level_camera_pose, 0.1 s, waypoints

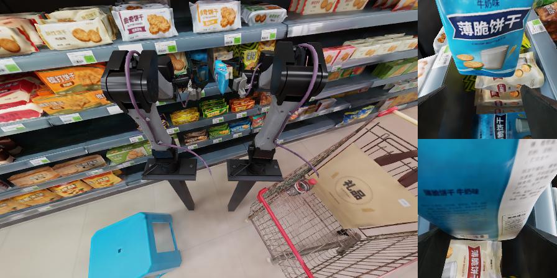R 66 313 639, -99 1 17, -1 -100 2, 78. L -14 311 618, 97 -2 25, 2 100 0, 86. Camera 441, -1 79 61, 100 1 0
R516578410401501517499400502078 L497578404597498525502600500086

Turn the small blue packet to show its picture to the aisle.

R516578410401501517499400502071 L504578401599498516502600500087
